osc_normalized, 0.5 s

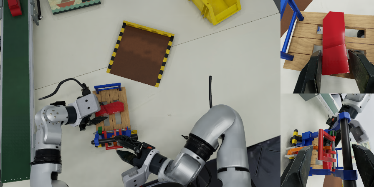R 229 42 151, 70 66 -29, 45 -9 89, 54. L 354 58 78, 4 -74 -67, -100 0 -7, 36. Camera 78 37 947, 32 -11 -94, -33 -94 0

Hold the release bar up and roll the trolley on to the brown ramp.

[-0.001, 0.008, -0.006, -0.001, 0.001, -0.014, -0.34, -0.013, 0.056, 0.298, -0.010, -0.003, 0.029, 0.17]
